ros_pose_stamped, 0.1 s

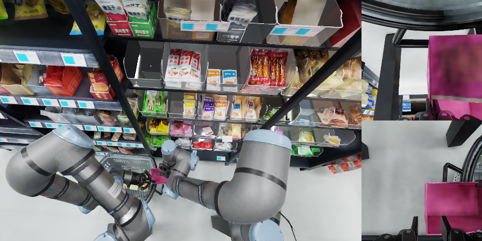R 328 62 628, -17 2 -98, 13 99 0, 32. L 289 181 539, -12 -81 -57, 99 -14 0, 5. Camera 114 27 1622, 51 -5 -86, -7 -100 1
right_pose: {position: {x: 0.3283, y: 0.0621, z: 0.6278}, orientation: {x: -0.067, y: -0.994, z: -0.004, w: 0.087}}
right_gripper: {position: 0.0323}
left_pose: {position: {x: 0.2888, y: 0.1807, z: 0.5385}, orientation: {x: 0.669, y: 0.581, z: -0.351, w: 0.304}}
left_gripper: {position: 0.0046}

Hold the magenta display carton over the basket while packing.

right_pose: {position: {x: 0.3274, y: 0.0616, z: 0.6216}, orientation: {x: -0.066, y: -0.994, z: -0.003, w: 0.086}}
right_gripper: {position: 0.0318}
left_pose: {position: {x: 0.2890, y: 0.1807, z: 0.5385}, orientation: {x: 0.668, y: 0.581, z: -0.351, w: 0.303}}
left_gripper: {position: 0.0000}
